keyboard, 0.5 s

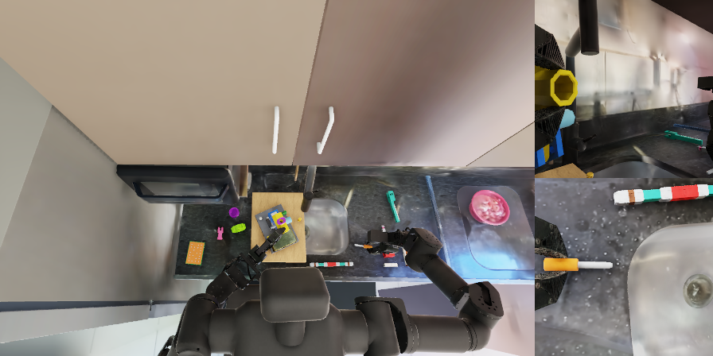R 479 1332 216, -26 96 4, 14 0 99, 14. L 75 1136 252, 71 -1 70, 0 100 2, 40. Camera 1347, 1 92 39, 100 -1 0

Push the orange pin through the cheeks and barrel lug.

R> d1 r23 x14 L> x40
